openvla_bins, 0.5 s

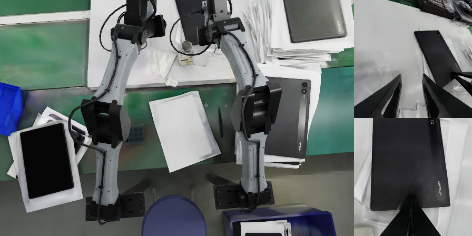R 117 -324 795, -9 -32 94, 98 -17 4, 0. L -68 -349 753, 32 -50 81, 94 6 -34, 42. Camera 766, 0 -20 -98

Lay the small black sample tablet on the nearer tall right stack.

164 127 128 124 116 120 0 128 128 128 128 128 128 109
